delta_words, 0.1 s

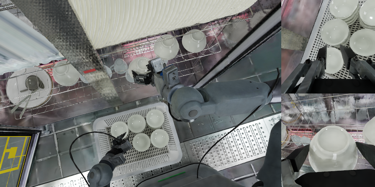R 7 744 286, -45 63 64, 87 15 46, 97. L -78 1092 6, 31 76 57, 54 35 -76, 29. Camera 1318, 0 98 22, 100 0 0

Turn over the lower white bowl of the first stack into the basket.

R right 10 up 7 near 28 tipnear 2 tipleft 4 close 41 L right 11 up 31 away 8 tipaway 4 ccw 1 tipright 5 open 1
